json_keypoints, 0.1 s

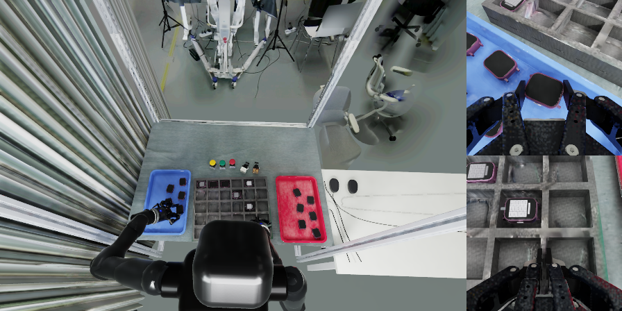R 294 -153 41, 57 4 -82, 6 -100 0, 7. L 333 285 34, 42 -57 -71, -81 -59 0, 53. Camera 11 -18 1283, 48 1 -88, 4 -100 1
{"right": {"points": [225.4, -157.0, 139.3, 293.3, -138.8, 41.0, 294.9, -166.2, 40.9]}, "left": {"points": [283.1, 352.8, 119.4, 304.1, 263.4, 34.0, 362.9, 306.6, 34.4]}}

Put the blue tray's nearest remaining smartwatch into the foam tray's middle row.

{"right": {"points": [225.2, -157.0, 139.3, 293.3, -142.6, 41.0, 294.4, -162.5, 40.9]}, "left": {"points": [279.3, 334.9, 148.1, 330.1, 264.7, 63.5, 352.4, 288.4, 63.6]}}
